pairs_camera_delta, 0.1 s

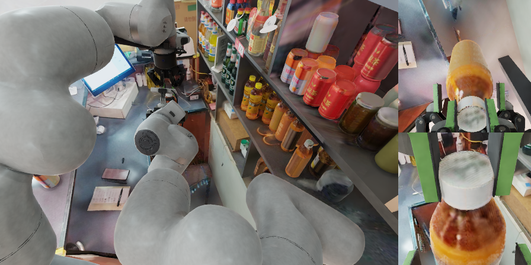R -116 -88 871, 5 -34 94, 100 4 -4, 88. L -113 -157 814, 0 67 74, 100 3 -3, 29. Camera 1144, 0 -67 -74

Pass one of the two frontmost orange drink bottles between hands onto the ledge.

R: position x=+39 y=+44 z=-28 rotation rx=+0.4 ry=+6.5 rz=+7.6 | L: position x=-49 y=+7 z=-1 rotation rx=-0.4 ry=-1.0 rz=-1.1 grip=-19
